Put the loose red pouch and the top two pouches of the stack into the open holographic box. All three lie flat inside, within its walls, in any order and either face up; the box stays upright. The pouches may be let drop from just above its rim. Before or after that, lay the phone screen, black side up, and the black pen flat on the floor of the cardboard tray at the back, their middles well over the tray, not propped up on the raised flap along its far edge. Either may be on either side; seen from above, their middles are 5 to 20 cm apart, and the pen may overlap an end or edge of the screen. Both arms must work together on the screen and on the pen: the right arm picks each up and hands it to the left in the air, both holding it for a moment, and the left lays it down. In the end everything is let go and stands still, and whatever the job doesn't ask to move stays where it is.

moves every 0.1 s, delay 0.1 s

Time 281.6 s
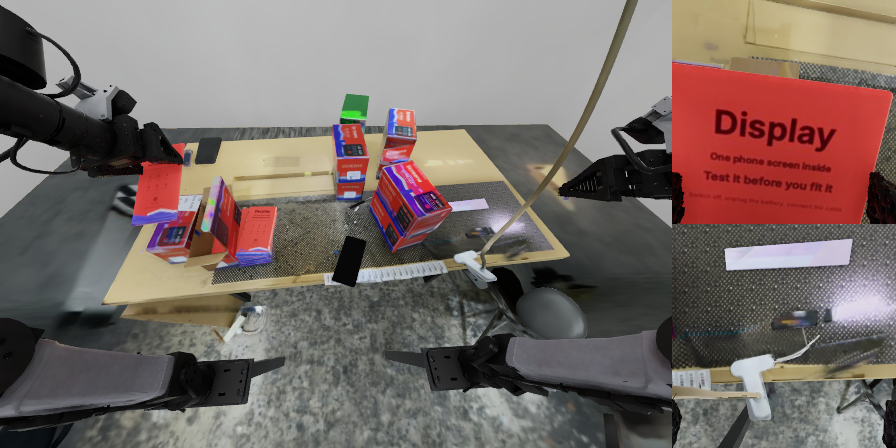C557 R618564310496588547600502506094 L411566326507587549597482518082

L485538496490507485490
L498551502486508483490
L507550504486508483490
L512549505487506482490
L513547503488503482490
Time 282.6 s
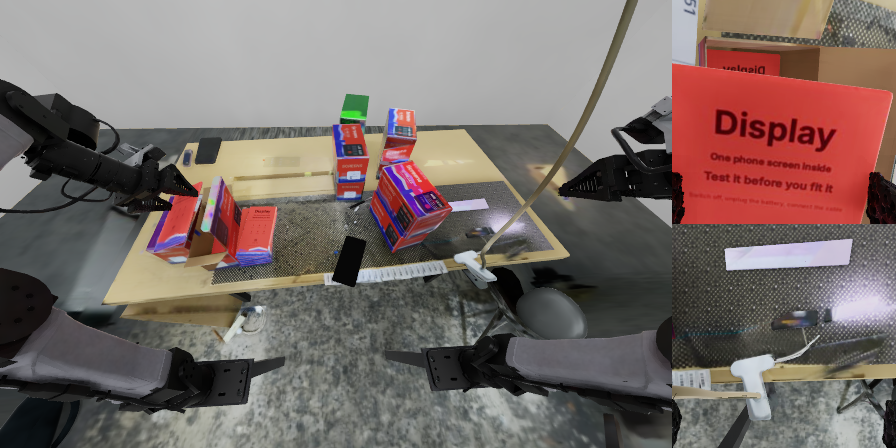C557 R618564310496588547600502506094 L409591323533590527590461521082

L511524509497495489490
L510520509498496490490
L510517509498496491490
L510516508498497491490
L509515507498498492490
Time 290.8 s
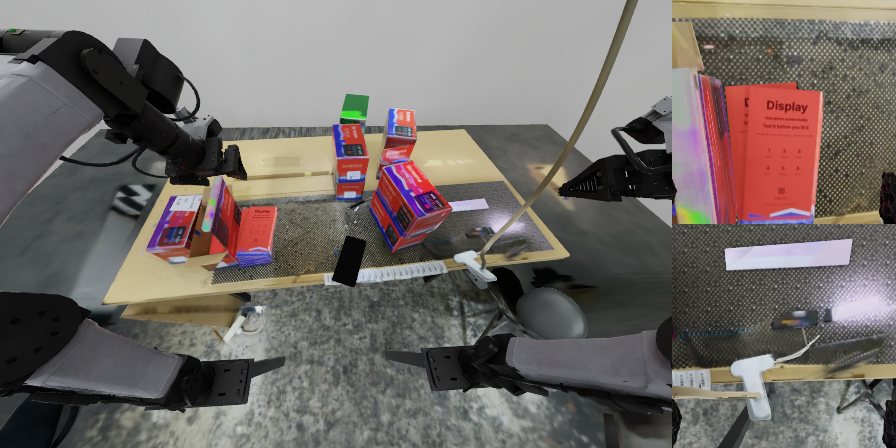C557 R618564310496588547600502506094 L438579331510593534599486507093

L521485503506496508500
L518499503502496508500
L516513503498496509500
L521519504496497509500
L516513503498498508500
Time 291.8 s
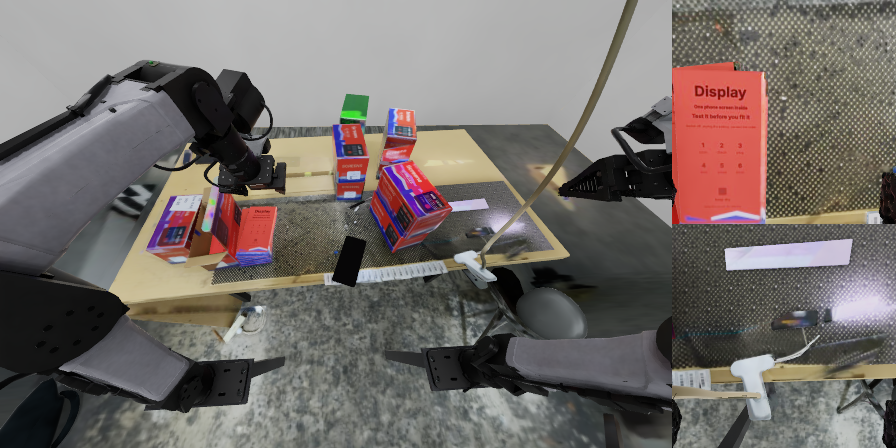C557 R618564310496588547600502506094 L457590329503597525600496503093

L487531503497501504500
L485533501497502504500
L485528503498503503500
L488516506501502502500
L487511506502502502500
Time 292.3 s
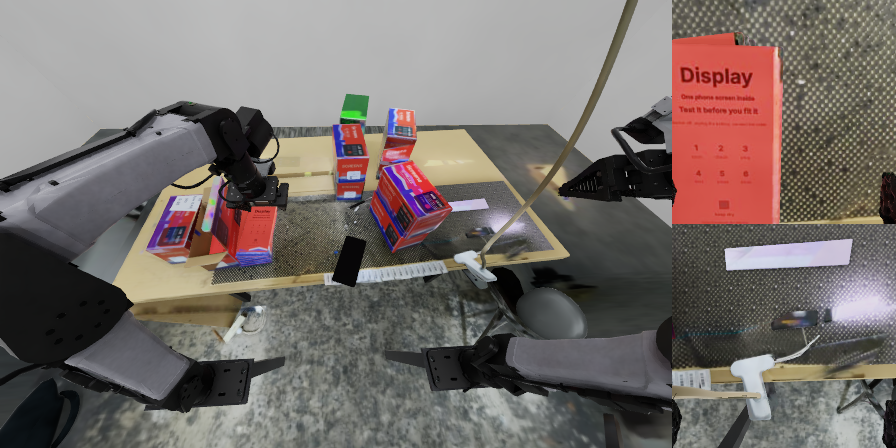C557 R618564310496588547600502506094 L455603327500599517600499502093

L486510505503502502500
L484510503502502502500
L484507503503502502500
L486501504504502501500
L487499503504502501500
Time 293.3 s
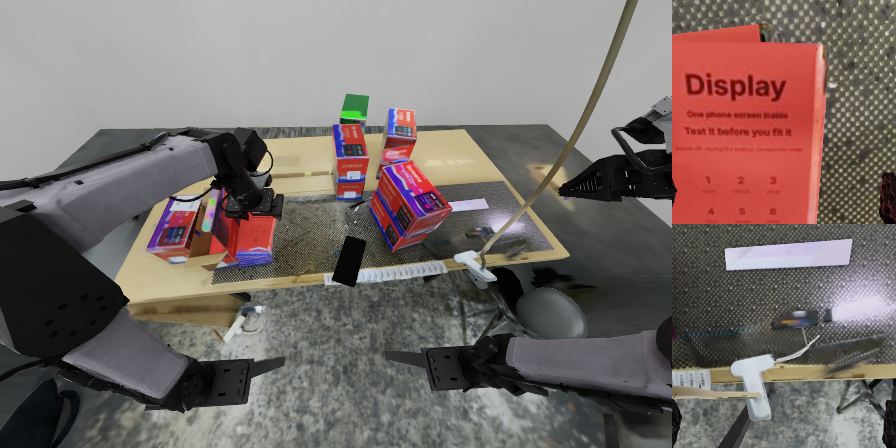C557 R618564310496588547600502506094 L449613327500599514600500502093

L493486503505502501500
L493486502505501501500
L493486502505501502500
L492486502505501502500
L492486502505501501500
L492486502505501502500
L492486502505501502500
L492486502505501502500
L492486502505501502500
L492486502505501501500
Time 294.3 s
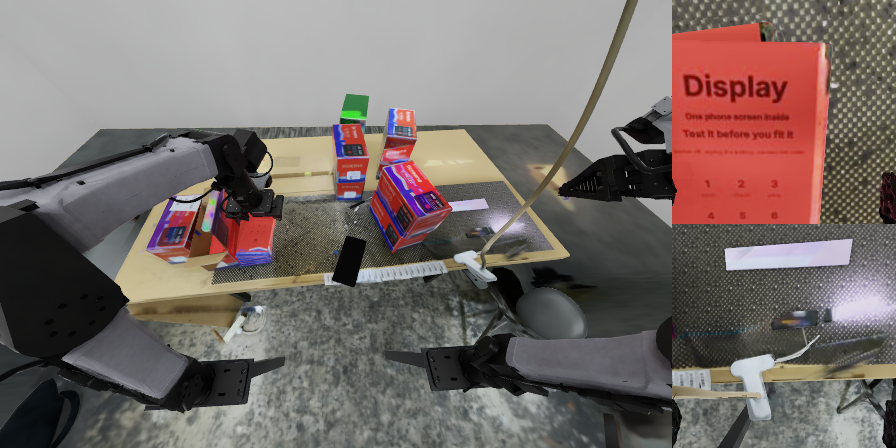C557 R618564310496588547600502506094 L449613327500599514600499501093

L493487502505501501500
L494492502503500501500
L496497501
L496499501
L496499501
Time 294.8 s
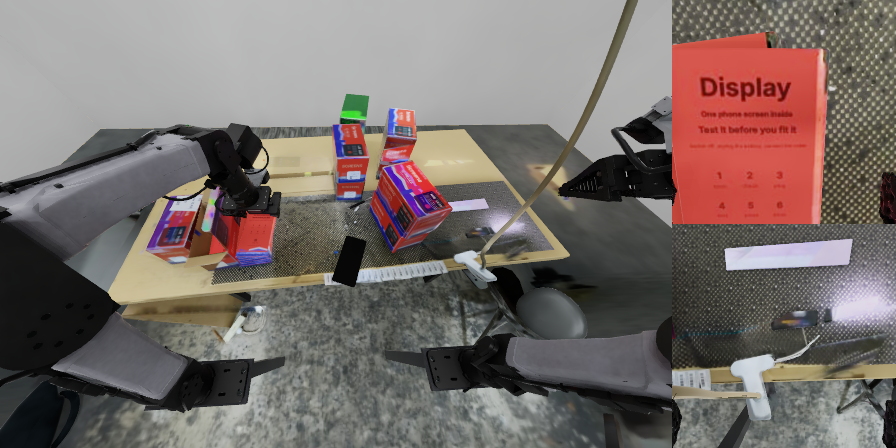C557 R618564310496588547600502506094 L449610327501598518600499500093

L496499501
L496499501
L496499501
L496499500
L497499500
L498499500
L498499500
L498499500
L498499500
L498499500
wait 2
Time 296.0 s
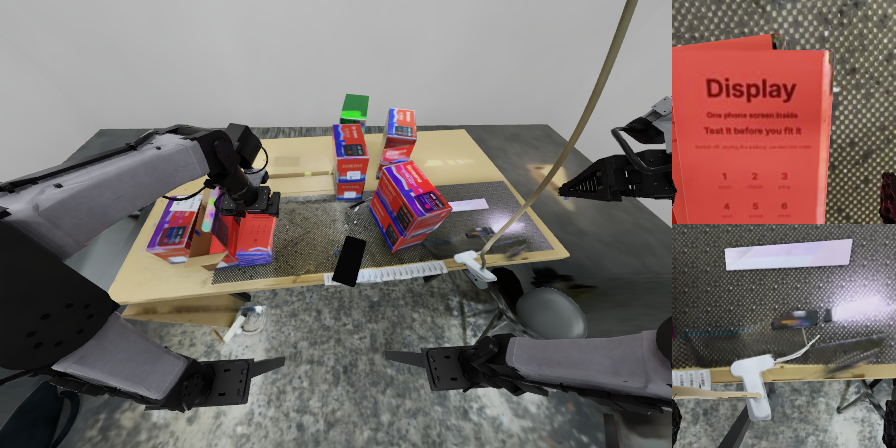C557 R618564310496588547600502506094 L448610327500598518600500500093

hold
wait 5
L498506503500498502500
L496511507500495503500
L495516509500493504500
L495520510500492504500
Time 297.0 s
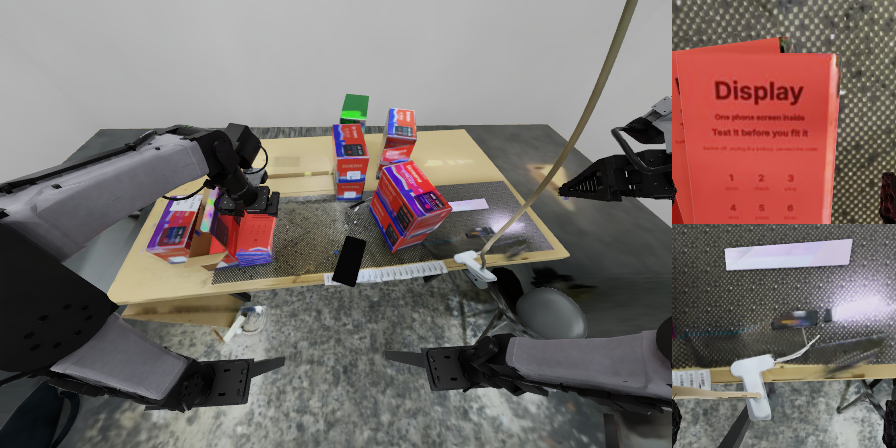C557 R618564310496588547600502506094 L447610328498598519600502501093

L495523509498492504500
L496525507497494503500
L497526505497495502500
L497525503497496501500
L498522503497496501500
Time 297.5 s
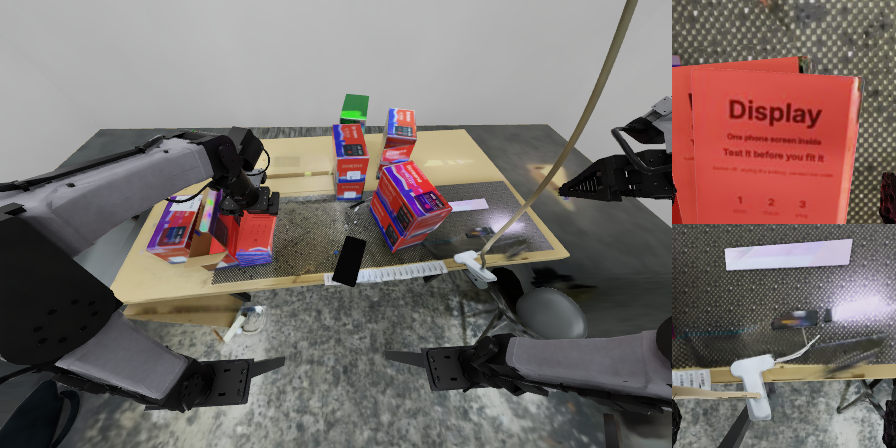C557 R618564310496588547600502506094 L445612330494598521600505505093

L498521504497496500500
L499522503497496500500
L499523502496497500500
L500521501496497500500
L500519502496497500500
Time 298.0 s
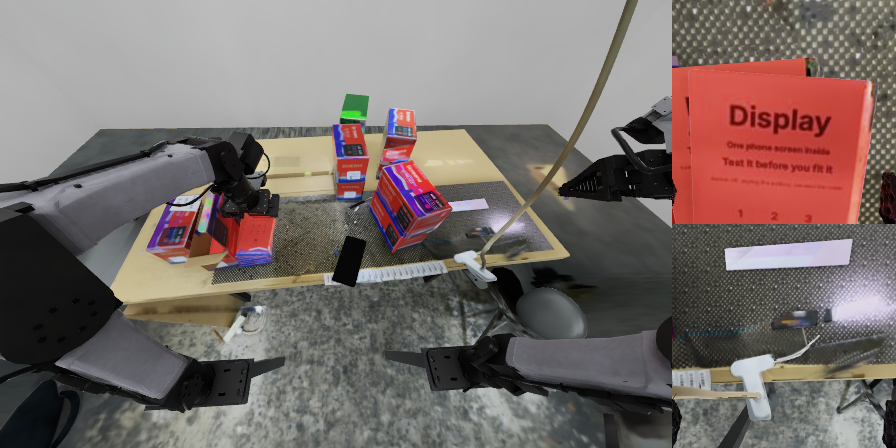C557 R618564310496588547600502506094 L445615330494597522600505506093

L501518501496497500500
L500518501496497500500
L500518501496497500500
L500518500496497500500
L501517500496497500500
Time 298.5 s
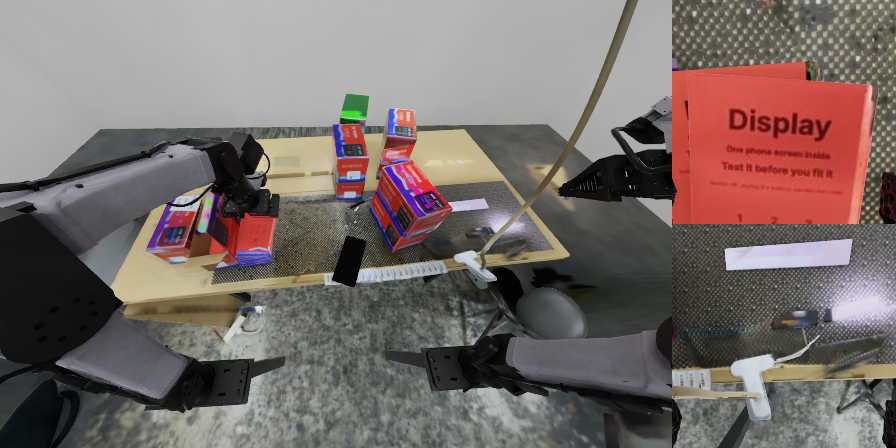C557 R618564310496588547600502506094 L445615331494597522600505506093

L501517500495497500500
L501516501496497500500
L501516501496497500500
L501516501496497500500
L501516501496497500500
L500516501496497500500
L500514501496498500500
L501507501
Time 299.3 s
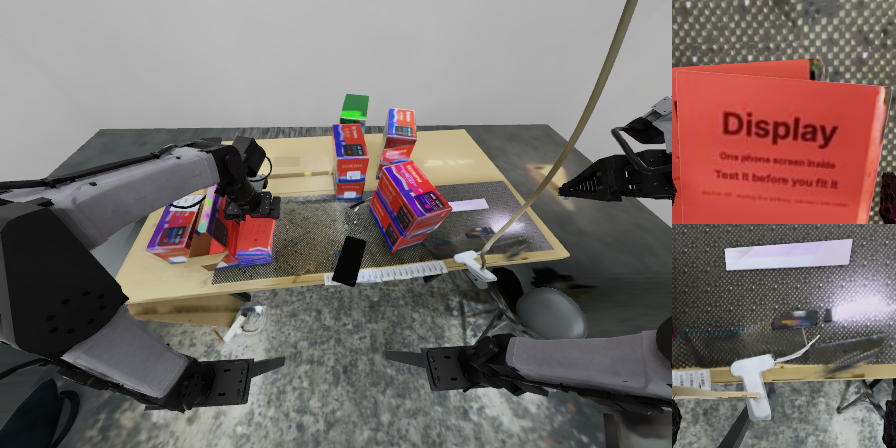C557 R618564310496588547600502506094 L445618330493598520600505507093

L501502501
L501501501
L501501501
L501501501
L501501501
L501501501
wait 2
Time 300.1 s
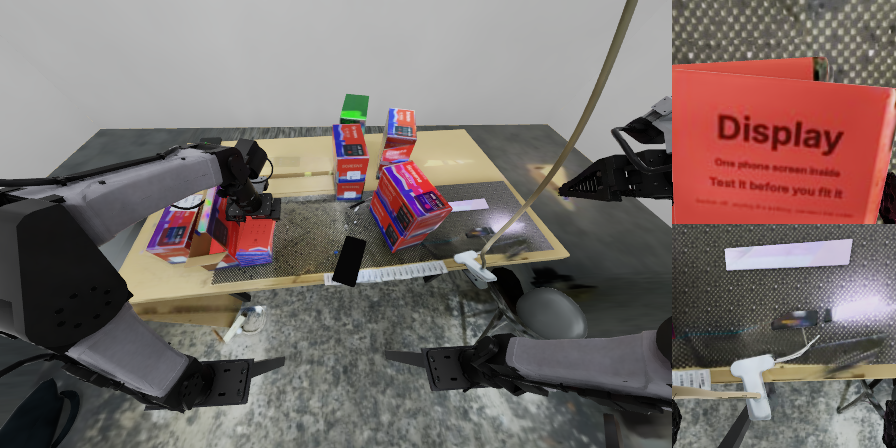C557 R618564310496588547600502506094 L444620330493598518600506508093

L501498502
L501498501
hold
hold
hold
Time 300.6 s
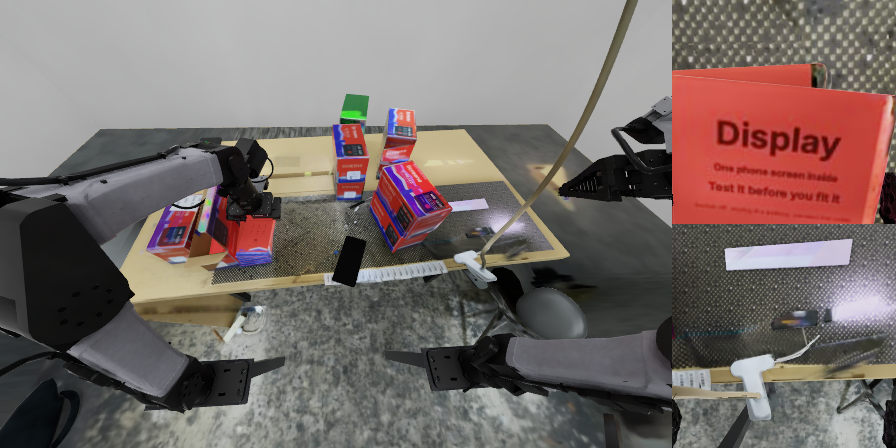C557 R618564310496588547600502506094 L445619331493598518600506508094

L500500499500500500467
L500500499500500500467
L500500499500500500478
L500500499500500500479
L500500499500500500479
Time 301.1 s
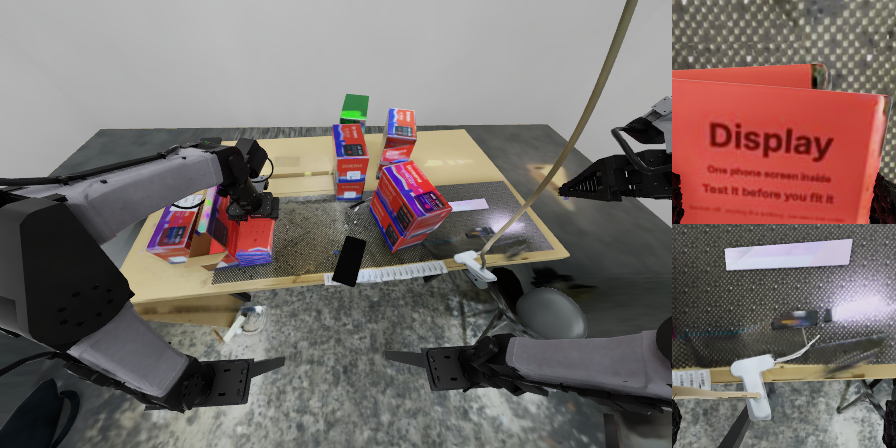C557 R618564310496588547600502506094 L445619331493598518599505509082

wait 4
L502491499
L504481499
L508469498
L509461496
L512457490
L513456485
L511460484498500501490
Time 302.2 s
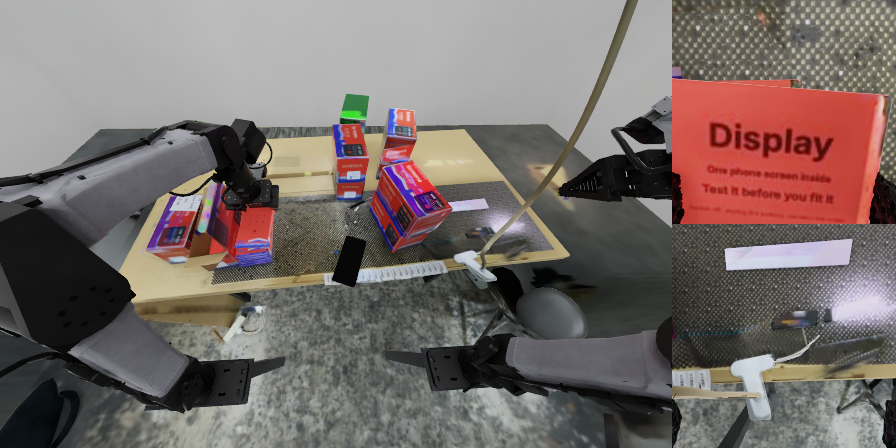C557 R618564310496588547600502506094 L447608333494597522599504510082

L507466484
L502483484496500502490
L500493486496501502490
L500499488496501502490
L500499491497501502490
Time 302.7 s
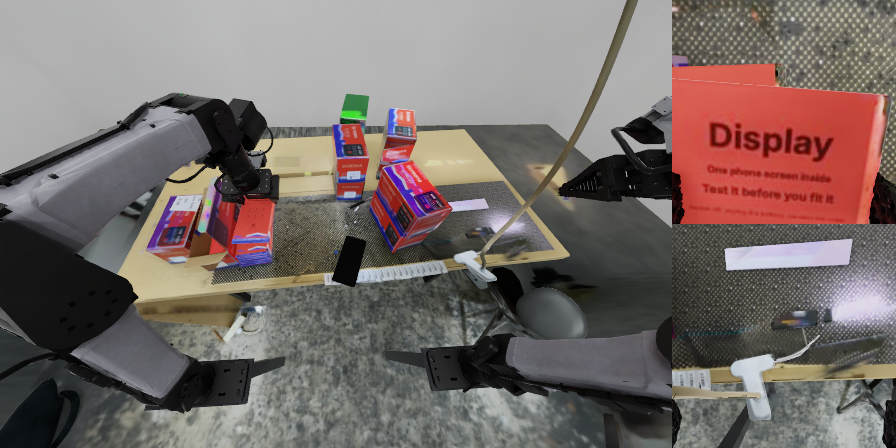C557 R618564310496588547600502506094 L450600331494598521599504510082

L501499492
L501498492
L501498493
L501498493
L501498493
L501498494
L501498494
L501498494
L501498494
L501498494
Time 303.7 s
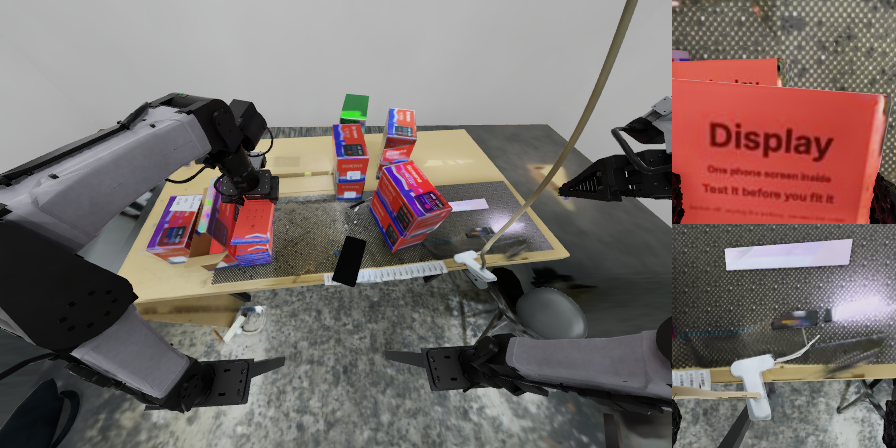C557 R618564310496588547600502506094 L450600330494598519599504510082

L501498495
L500498496
L499497498
L499497500
L499497500
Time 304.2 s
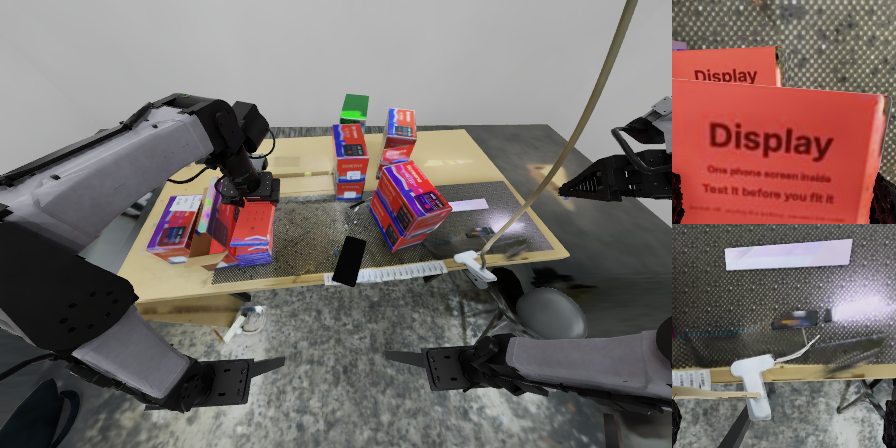C557 R618564310496588547600502506094 L450600329493598517599505509082

L499497501
L500497501
L500497501
L500497501
L499497501
L499497501
L500497501
L500481503506500498490
L500465505510499497490
L501443508516498495490
L501425509521498493490
L494415506524497492490
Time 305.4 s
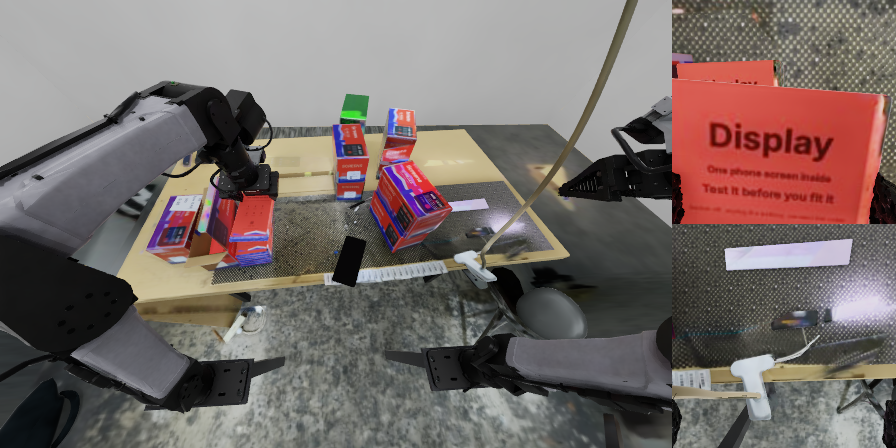C557 R618564310496588547600502506094 L450596331494597521599504510082

L487415502523497492490
L473436498517497492490
L462456495512498493490
L456472494508500494490
L473482495506503495490
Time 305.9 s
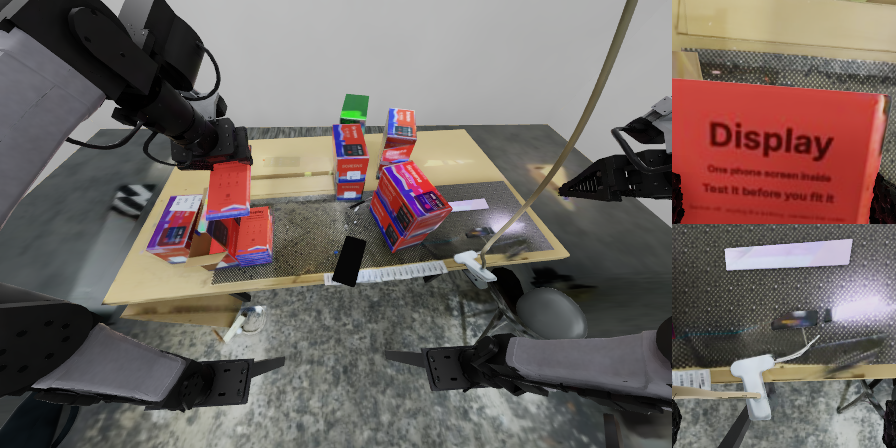C557 R618564310496588547600502506094 L442568332499589545598493516082

L477489494504506496490
L475494493503507495490
L466495492503507495490
L472493494504505496490
L475491494505507496490
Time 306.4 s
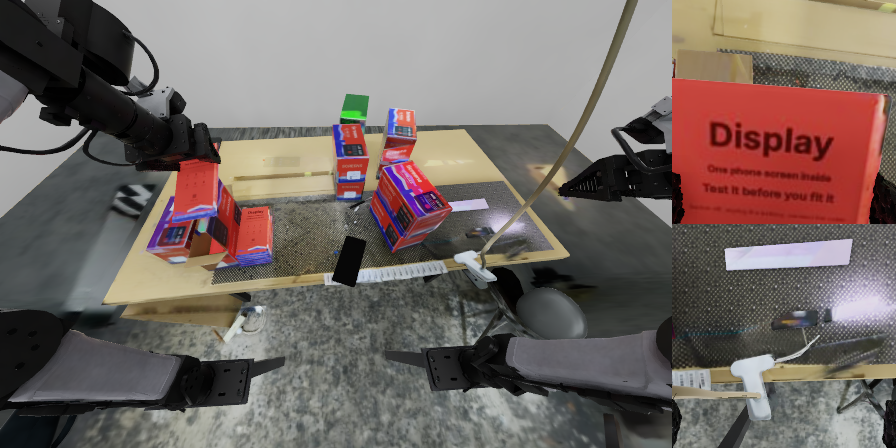C557 R618564310496588547600502506094 L427567330501589545598489519082

L475492493505508495490
L468494492505508494490
L473494493504506496490
L480502494502508493490
L483510495500509490490
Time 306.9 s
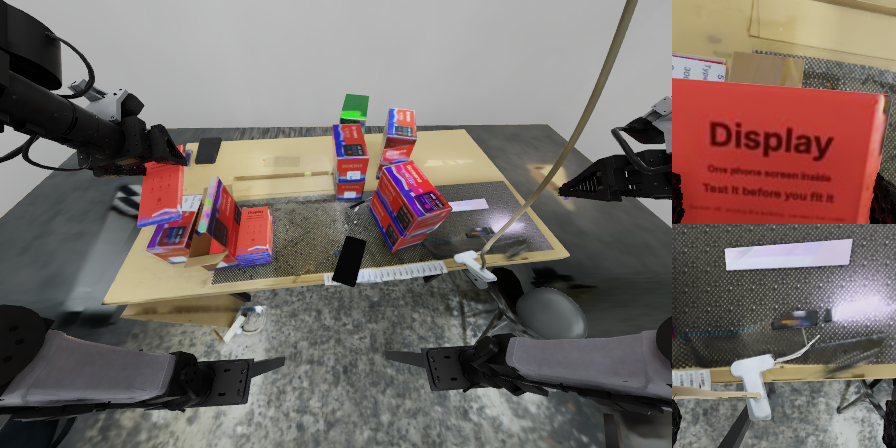C557 R618564310496588547600502506094 L412567327504589546597485520082

L480517496499509487490
L484532500495507485490
L497545505491509483490
L507545507491509483490
L512544507492507482490
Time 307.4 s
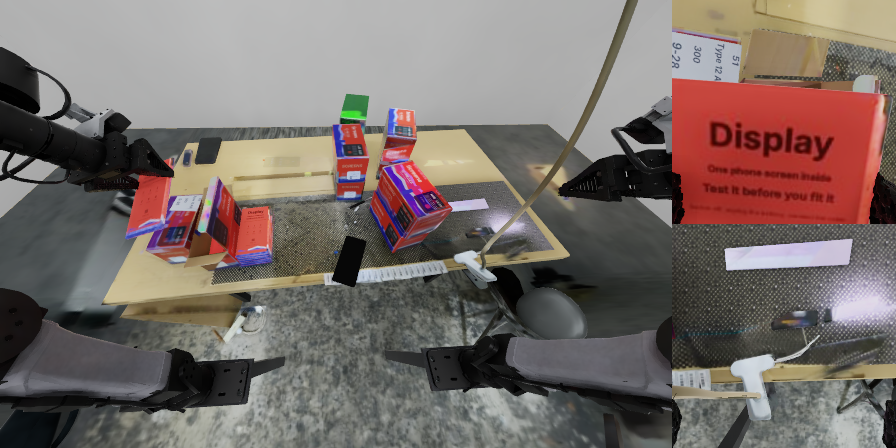C557 R618564310496588547600502506094 L404573324515590541595476519082

L512541505494505482490
L511538505495503482490
L508528508498502486490
L508524511501501488490
L509520511503500489490
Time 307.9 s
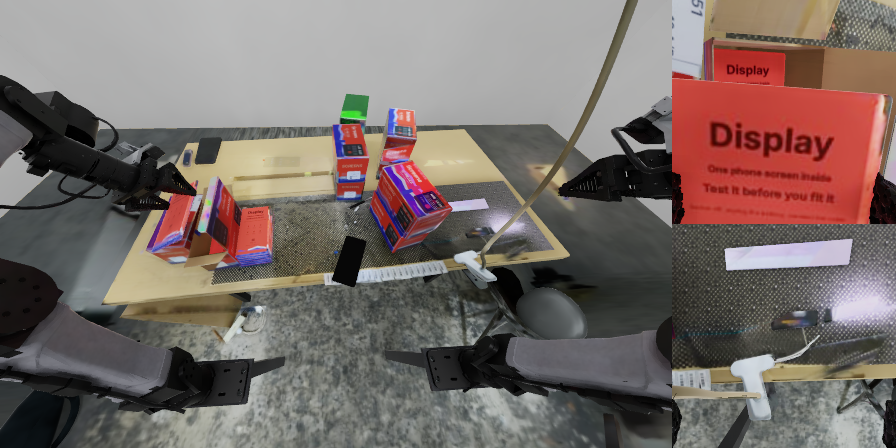C557 R618564310496588547600502506094 L408590324533591525590462521082

L510519511503500489490
L509517511503499489490
L508514512503498490490
L508514510502498490490
L507513510502498491490
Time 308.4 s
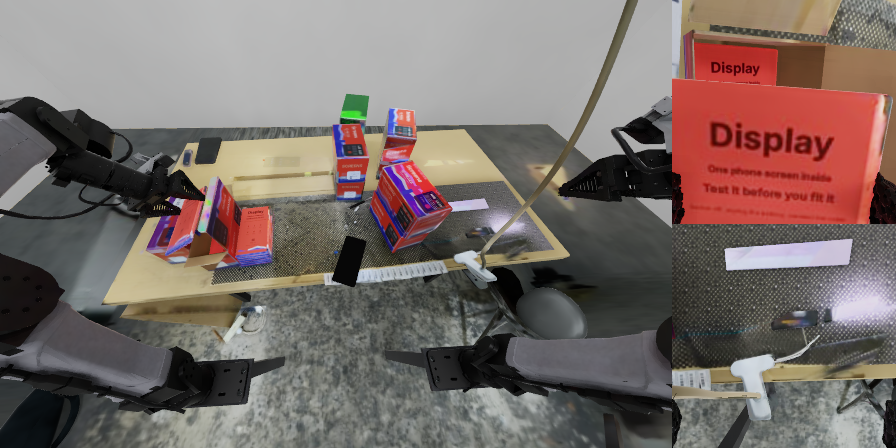C557 R618564310496588547600502506094 L410596324539589524587456523082

L507513509502499491490
L504508509503499493490
L502504508504500495490
L501502507504500496490
L502502507504500495490
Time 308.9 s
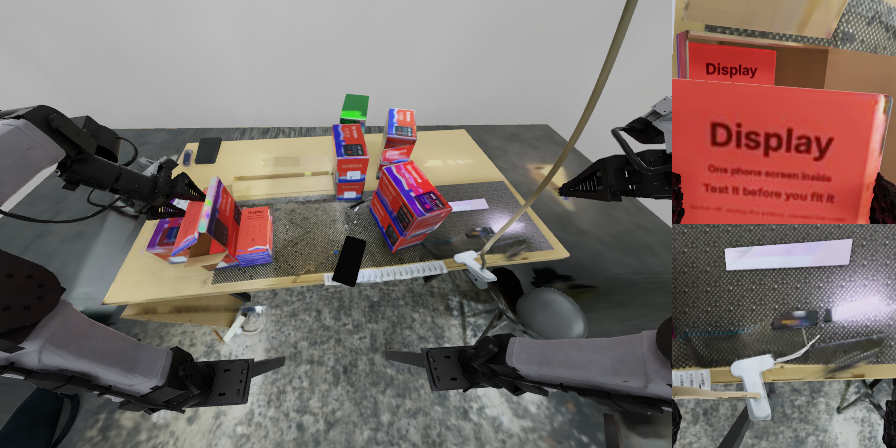C557 R618564310496588547600502506094 L410598325540588524586454524082

L502502506503500495490
L503502506503500495490
L503502506503500495490
L503502506503500495490
L502502506503500495490
L503502506503500495490
L502502506503500496490
L502503505503500496490
L502503505502500496490
